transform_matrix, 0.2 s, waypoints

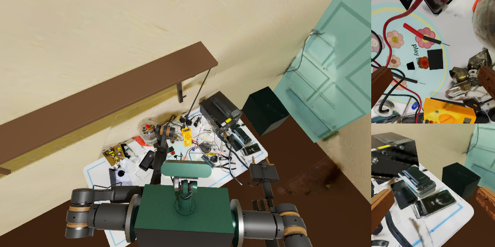R 353 -431 176, 94 -1 -35, -1 -100 0, 72. L 418 161 131, 0 0 -100, 92 40 0, 72. Camera 11 -9 1367, 42 3 -91, 5 -100 -1
right matrix: 0.353 -0.014 0.936 0.353 -0.008 -1.000 -0.013 -0.431 0.936 -0.003 -0.353 0.176; gripper: 0.072
left matrix: -0.402 0.916 0.003 0.418 0.916 0.402 0.003 0.161 0.002 0.004 -1.000 0.131; gripper: 0.072

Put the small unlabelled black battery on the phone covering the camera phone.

right matrix: 0.353 -0.013 0.936 0.353 -0.007 -1.000 -0.011 -0.431 0.936 -0.003 -0.353 0.176; gripper: 0.071
left matrix: -0.506 0.862 0.011 0.428 0.862 0.506 0.008 0.141 0.001 0.014 -1.000 0.105
